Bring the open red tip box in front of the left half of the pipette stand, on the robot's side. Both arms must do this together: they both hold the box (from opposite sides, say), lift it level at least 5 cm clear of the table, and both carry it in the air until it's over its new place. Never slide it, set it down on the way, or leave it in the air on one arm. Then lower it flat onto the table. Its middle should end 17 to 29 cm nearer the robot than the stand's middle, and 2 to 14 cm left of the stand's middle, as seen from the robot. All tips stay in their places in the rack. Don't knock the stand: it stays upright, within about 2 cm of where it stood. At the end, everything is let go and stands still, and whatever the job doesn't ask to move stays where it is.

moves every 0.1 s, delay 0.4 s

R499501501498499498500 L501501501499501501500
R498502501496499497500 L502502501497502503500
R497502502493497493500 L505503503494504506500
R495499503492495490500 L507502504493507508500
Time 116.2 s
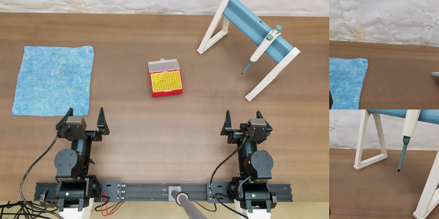C573 R566681305502510599600497498095 L440677307501508600600494500096

R492496505490493487500 L510499506491510511500
R489496507488490485500 L512497507491512513500
R488497508487488484500 L515496508491515514500
R485498509487486483500 L515498509492517513500
R484499509488484483500 L516499510492518513500
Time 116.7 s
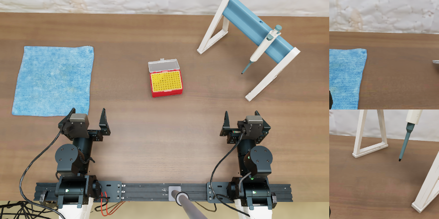C573 R566684306501522598599490501095 L441682308503520598600499497096

R483500510488483483500 L517499510493519512500
R482500510488482484500 L519498511494521511500
R481500511488481484500 L518497512495521510500
R481501512489480485500 L518498513495522509500
R481502512489480485500 L519499514495523508500
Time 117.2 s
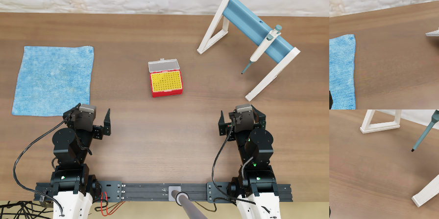C573 R562687310495543590595473519095 L446686312516539591597510479096

R481503513489479486500 L519500515496524506500
R480503514489478487500 L519501515497525504500
R480503516490477488500 L519501515499526503500
R479505516490476489500 L520500515500527501500
R478506517490475491500 L521499517502527500500
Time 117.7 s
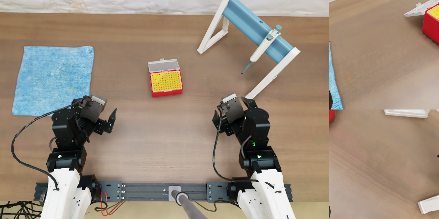C573 R558690314487560579584464541095 L450689317530552580589515457096

R478506519490474492500 L521500517502527498500
R478510521490473495500 L521503518503527496500
R478512521490472497500 L521503518503527495500
R478514523490472500500 L522505519504526493500
R478515525490472503500 L523505519505526491500
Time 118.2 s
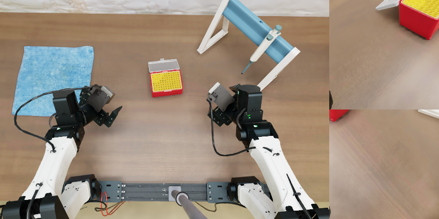C573 R552695324479577561562463569095 L457696324550560562571512431096

R478517526491474508500 L525507520506526490500
R478518524492475511500 L527508519506525489500
R482512512494481510500 L522503512505519491500
R480509507495484511500 L524502508504516492500
R480505504496487512500 L525502506502515492500
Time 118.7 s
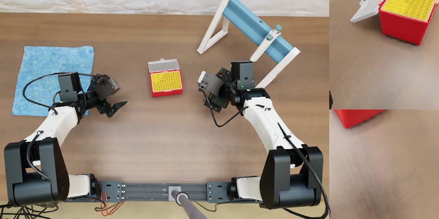C573 R546702337464584541537472589095 L462702334569557545550508414096

R480506506495488512500 L525505507501514493500
R482507503495490511500 L522506505500511494500
R484505499495492510500 L519503501499509494500
R485502497496493509500 L517501500499507495500
R486500497496494508500 L515500501499506495500
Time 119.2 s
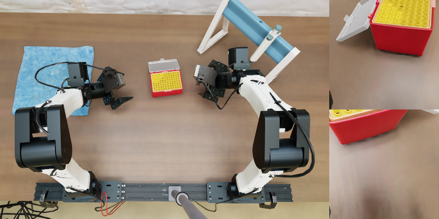C573 R540709345450581529523480595095 L470707341579551533534509406096

R487500497496495508500 L513499500499506496500
R487501496496495507500 L513500500499505496500
R487501496495495507500 L513499500498505496500
R487501496496495507500 L513501499498505496500
R489500496496496506500 L510499499498504496500
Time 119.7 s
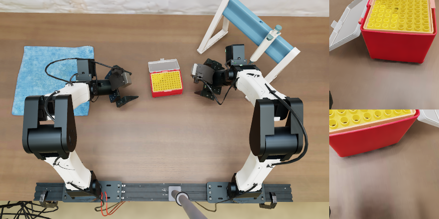C573 R537711346443578525519483597095 L474710342582550528529507405096

R491499494496497505500 L508498497498503496500
R492498494497497504500 L506497497498503496500
R492498495497497504500 L506497497498503496500
R493498495497497504500 L506497497498503496500
R493498495497497504500 L506497497498503496500
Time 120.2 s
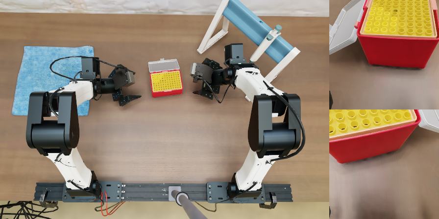C573 R535712347440576522517485597095 L477711343582551526526507404096

R493498495497497504500 L506498496498503496500
R493499495497498503500 L505498496498503497500
R493499494496498503500 L504498496498502497500
R494499495497498503500 L504498496498502497500
R494499495497498503500 L504498497499502497500
R494500495497498502500 L504498497499502497500
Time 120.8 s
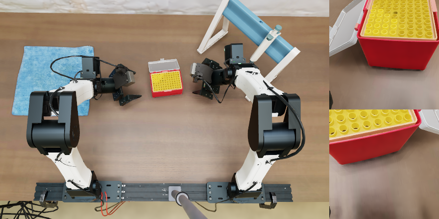C573 R535712347439576522517485597095 L477711343583550525525507404096

R495500496497498502500 L504498497499502497500
R495500496497498502500 L504498497499502497500
R495500496497498502500 L504498497499502497500
R495500495498498502500 L503499497499502498500
R495500495498499502500 L502499498
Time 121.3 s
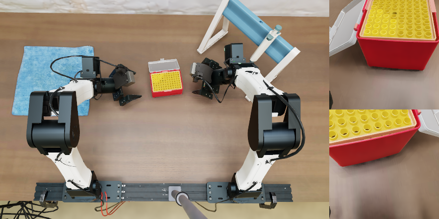C573 R535712347438576522516485598095 L477711343583550525525506403096

R495500495498499502500
R495500494497499502500
R495501494497498502500
R495501494497498502500
R495501494497499502500
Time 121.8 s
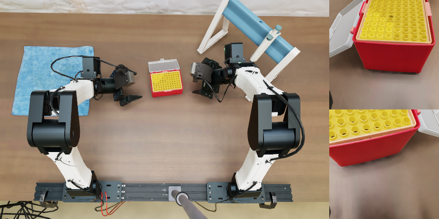C573 R535712347438576522516486598095 L478710342584548523524505403096

R495500494497499502500
R495500494497499502500
R495501494497498502500
R495500494497498502500
R495500494497499502500
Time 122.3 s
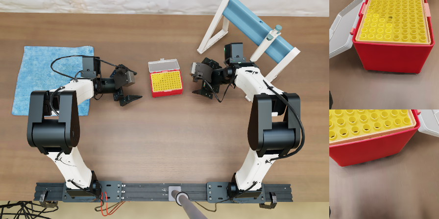C573 R535712347438576522516486598095 L478710342585548523524505403096

R495500494497499502500
R495500494497499502500
R495500494497498502500
R495501494497498502500
R495500494497499502500
R495500495497499502500
R495500495497499502500
R495500494497498502500
R495500494497498502500
R495500495497499502500
R495500495498499502500
R495500495498499502500
R495500495497498502500
R495501494497498502500
R495500494497499502500
R495500495497499502500
R495500495497499502500
R495500494497498502500
R495500494497499502500
R495500495497499502500
R495500495498499502500
R495500495497498502500
R495500494497498502500
R495500494497499502500
R495500495498499502500
R495500495497499502500
R495501494497499502500
R495501494497498502500
R490503494496496507500 L504504501499501500500
R486506494495494512500 L508507502
R478511495493492517500 L515513503497503501500
R473512496492490520500 L519516504496504502500
R470509497493490518500 L520516505496503503500
R471505497494491515500 L518515504496502503500
R474500495496493511500 L512513502496500503500
R477498494496494508500 L508512504497500504500
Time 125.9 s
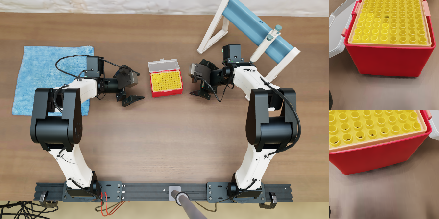C573 R531716347429569514512492599095 L483713343585548518519504402096

R481499494496496505500 L506510505498499504500
R483500496496496504500 L506509505498499504500
R485502495495497503500 L505509503498499504500
R487502495495498503500 L504509503498498504500
R487502494494498502500 L503508503498498504500
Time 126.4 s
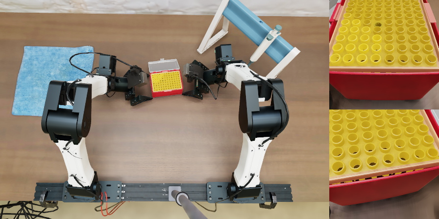C573 R523719348421562507505496600095 L490717343586549512514501401096

R487502494494498502500 L504508503498498504500
R488501494495499502500 L503507504499498504500
R492501494495499502500 L500506504499498504500
R495501494495500502500 L498505504500498504500
R496501495495500502500 L498504504500498503500
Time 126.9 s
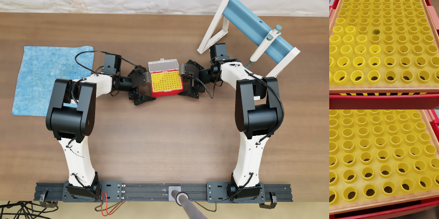C573 R519719348421561504502496600095 L493718343586550510512499401096

R496501495495500502500 L498504503500498503500
R496501495496500502500 L498504503500498503500
R496500495496500502500 L498504503500498503500
R496500495496500502500 L498504503500498503500
R496500494496499502500 L498504503500498503500
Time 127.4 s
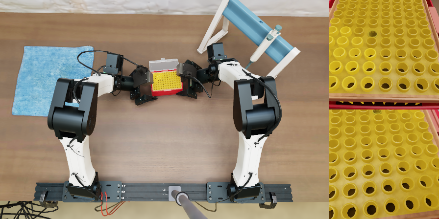C573 R517720348421561503502497600095 L494719343586551510512498401096

R496501494496499502500 L498504502500498503500
R496500494496499502500 L498503502
R496500494496499502500 L498502501
R496500494496499502500 L498501501
R496500494496499502500
R496500494496499502500
R496501495496499502500
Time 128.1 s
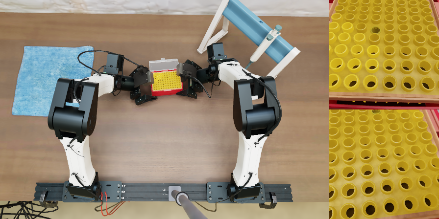C573 R517720348421561503502497600095 L494720344584553511513499401096

R497501496497500501500
R498500497
R499499498
R499499498
R499499498
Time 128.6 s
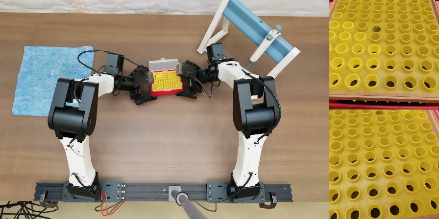C573 R517720347420560502501499600095 L494720344584553511514499401096

R499499498
R499499498
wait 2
R500499499500500501463 L500500499500500500462
R500499499500499501463 L500500499500500500462
R500499500500500500475 L501500498499500499477
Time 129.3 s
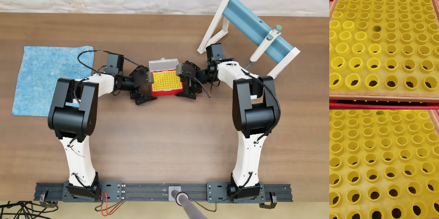C573 R517720347420560501502500600095 L493720344584553511514499401096

R500499500501500500475 L500500498499500499477
R501499500501500500475 L500500498499500499477
hold
L501500498
L501500498
L501500498
L501500498
L501500498
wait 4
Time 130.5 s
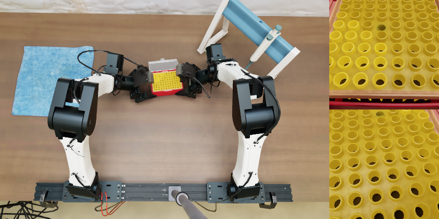C573 R516720347420560501502501600083 L493720345584553512514500401081

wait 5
R500495500 L500496499
R500491500 L500491499
R500480500 L500481499
R500470501 L500470499
R499459502 L500458501
R498449506504499501490 L500449504503500501490
R500447505505501501490 L502446504505501501490
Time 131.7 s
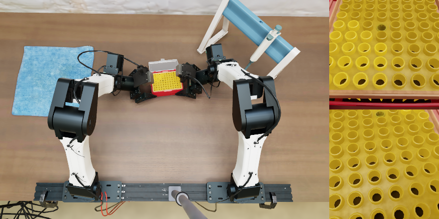C573 R517720346420560501502502600083 L493720344584553511514498401081

R502448501505502501490 L504447501505502501490
R507458490504504501490 L508457492504505502490
R511467482503506501490 L511466486503506502490
R517479473502508502490 L517477480502508502490
R521485472504509502490 L519483479503509502490
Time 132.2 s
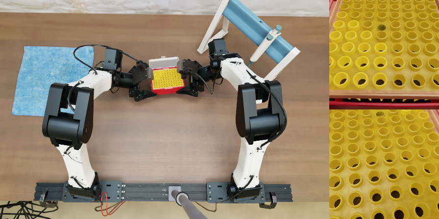C573 R517707344421561500503503600083 L494707342585552509513497401081

R514488482505507502490 L514487486504507502490
R515489484505506501490 L515488486505506501490
R517490484506506501490 L517488486506506501490
R516491486506505501490 L516489488506505502490
R521490486506505501490 L521488490506505501490
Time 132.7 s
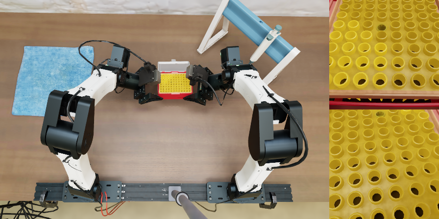C573 R525702333421561508514505599083 L502702334585552498501495400081

R526490487506505501490 L525488490506505501490
R521491489506503501490 L520489493506504501490
R525491489506503501490 L524489493506503501490
R529492488505503501490 L528489492506504501490
R525493491505502501490 L524490494506503502490
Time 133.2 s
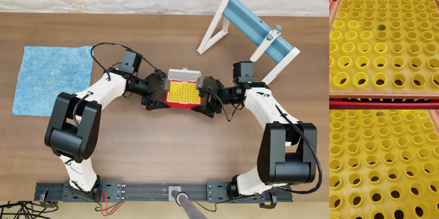C573 R533701323423562516525505597083 L510701326585552489491495401081

R530493491505502501490 L528490495505502501490
R533493492506502501490 L532490497506503501490
R531493494506502501490 L529490499506502501490
R534494495505502500490 L532491500506502500490
R538494496504501500490 L535493500505502500490
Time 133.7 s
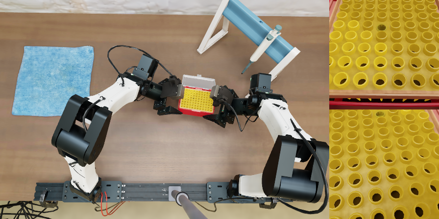C573 R543701316424562521530506595083 L520701321584552484485494401081

R534495499504501499490 L531493502504502500490
R534498502504500499490 L530496505504501500490
R532501502504499499490 L529500504504501500490
R530508504504499499490 L527507505504500500490
R526514504504499499490 L522513506504500500490
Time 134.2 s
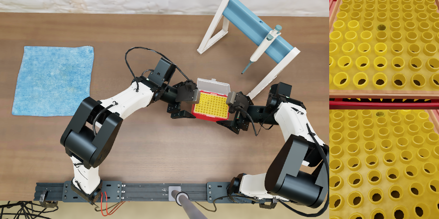C573 R556700311424560525535504594083 L533700317583553482481496402081

R517520505504498499490 L513519506504499500490
R511523507504498499490 L507522508504499500490
R507526508505498499490 L503524508505499500490
R505527506505498499490 L501525506505500500490
R504522505504498499490 L501521505505500500490
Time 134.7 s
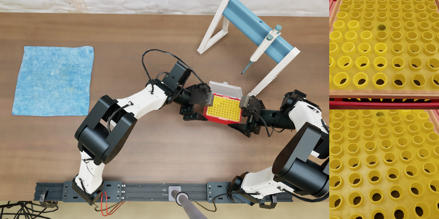C573 R566705309424560526536505593083 L544705315582553480479495402081

R504518506505499499490 L501517505505500500490
R504515505505499499490 L501514505505500500490
R503515505504499499490 L500513504504500500490
R503514505504498499490 L500512504504500500490
R503511505503498499490 L500509504504500500490
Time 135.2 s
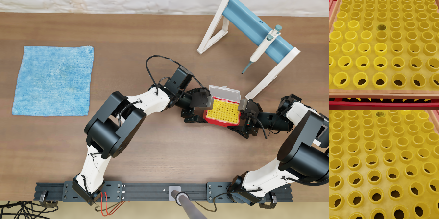C573 R567714310424560526536504593083 L545714316582553480479496402081

R503510505503498499490 L500509504504500500490
R502510504503498499490 L499509504504500500490
R502512503503499500490 L499510503503500501490
R502511503 L499509502503500501490
R502508503 L499506503503500501490
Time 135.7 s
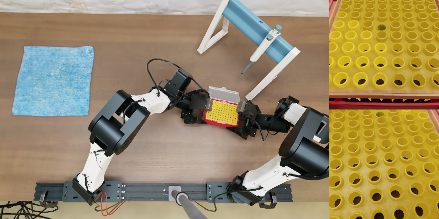C573 R567718310425560527536503593083 L545718316583553481479497402081

R502505504503498500490 L499503503503500501490
R502504503503498499490 L499503503503500501490
R502504503503498500490 L499503503
R502504503503498499490 L499503503503500501490
R502504503 L499503503503500501490
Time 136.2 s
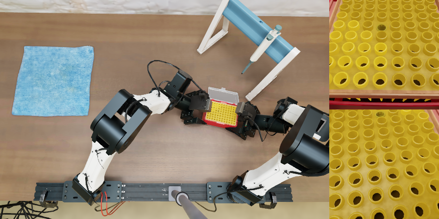C573 R567720310425560527536503593083 L545720316583553481479498402081

R502504503 L499503503
R502504503 L499503503
R502504503 L499503503
R502504503 L499503502
R502504502 L499503501
R502503501 L499502501
R503503501 L499502501
R503503501 L499502500
R503503501 L499502500
R503503501 L499502500
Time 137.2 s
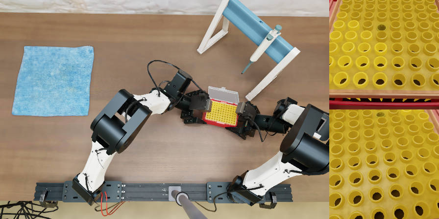C573 R567720311424558529536501593083 L545720317583553482479499402081

R503503501 L499502500
R502503501 L499502500
R502503501 L499502500
R503503501 L499502500
R503503501 L499502500
R503503501 L499502500
R503503501 L499502500
R503503501 L499502501
R503503501 L499502500
R503503501 L499502500
R503503501 L499502500
R503503501 L499502500
R503503501 L499502500
R503503501 L499502500
R503501501499500498514 L499501500500500501515
R503499501499500498513 L499499500500500501515
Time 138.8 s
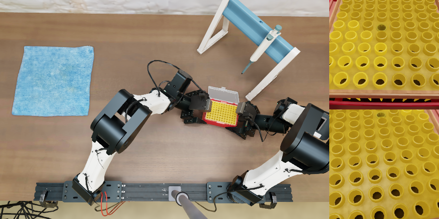C573 R567720311424558528535501594083 L545720317583553482479499402081

R503499500499500498512 L499499500500500500513
R498496497497502502500 L501495502
R495495495495503504500 L502494502
R495495495495503505500 L502494502
R495495495495503505500 L502494502
R495495495495503505500 L502494502
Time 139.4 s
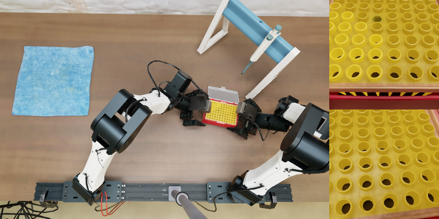C573 R569721312426561528532495595095 L544721316582555482479499402094

R494495495495503505500 L502494502
R494495495495503505500 L502494502
R494495495495503505500 L502494502
R494495495495503505500 L502495502
R494495495495504505500 L502495502
R494495495495503504500 L502495502
R495495496496503504500 L502495502
R495495496497502504500 L502495502
R496495496497502503500 L502495501
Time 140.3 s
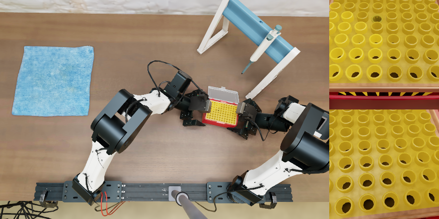C573 R569721312426561528532495595095 L544721316582555482479499402094

R496495497497502503500 L501496501
R496496497498502503500 L501496500
R496496497498502503500 L501496500
R496496497498502503500 L501496499
R496496497498502503500 L501497499
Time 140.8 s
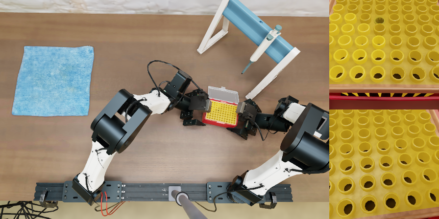C573 R569721312426561528533498594095 L545721317582554482479499402094

R496496497498502503500 L501497499
R496496497498502503500 L501497499
R497495499 L501497499
R498495500 L501497499
R499495501 L501497499
R499495501 L501497499
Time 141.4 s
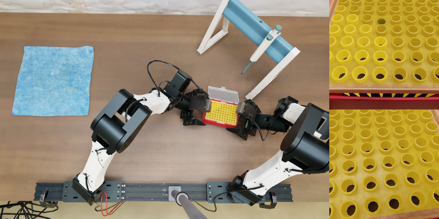C573 R569721311425561527534500594095 L545721317582554482480499402094

R499496501 L501497499
R501495500 L498497499
R502494499 L496497499499500500500
R507494498501500501500 L490496500
R512493497 L485496501
R520492495501501500500 L478493502
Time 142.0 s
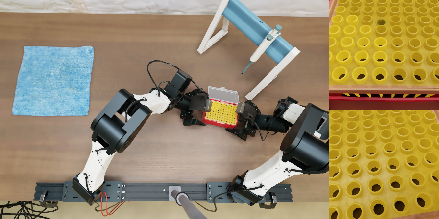C573 R568721311425560527535501594095 L545721317582554482479499402094

R524492494500501499500 L475490503
R524492491498502497500 L474487502
R523493489497502496500 L476485501
R515496490497500496500 L483488498501503500500
R514491493498500495500 L487486497501503500500
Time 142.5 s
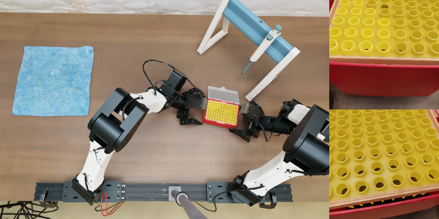C573 R573718310425559530538502592095 L539720318583554483481497402094

R514486495499500494500 L488484496501503500500
R514479497499500494500 L489478497
R513476497499500495500 L491473499
R508483497499499497500 L494478498
R505491496 L497485498
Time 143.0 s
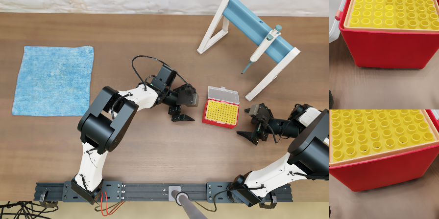C573 R579716307427562531542505591095 L533717320583554483481498402094

R503497496 L499490499
R504498498499498497500 L500491500
R504498499500498497500 L501490501503501499500
R505499499500499497500 L501490502503501499500
R505498500501499497500 L501490502503501499500
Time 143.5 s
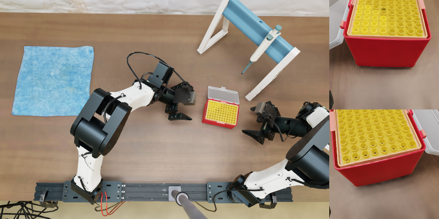C573 R581710306429563531543504590095 L530712320582554482481497402094

R505498500501499497500 L501490502503501499500
R505498500501499497500 L501490502503501499500
R505498500501499497500 L501490502503501499500
R505498500501499497500 L501491502
R504498500501499497500 L501494501
R503499500 L501497501
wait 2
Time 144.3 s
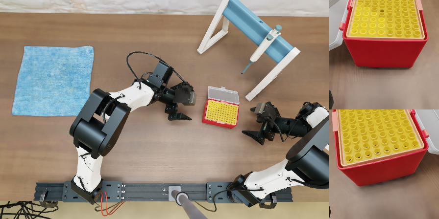C573 R581710306429563531543505590095 L530711320582554482480498402094

hold
hold
hold
hold
hold
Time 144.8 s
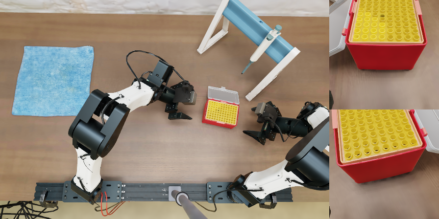C573 R582710306430565531543503590095 L530710320583554482480499402094

hold
hold
hold
hold
hold
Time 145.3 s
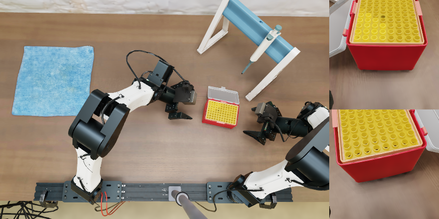C573 R582710306430565531542503591095 L530709320583554482480499402094

hold
hold
hold
hold
hold
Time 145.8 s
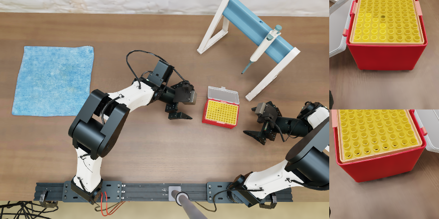C573 R582710306430565531542503591095 L530709320583554482480499402094

done
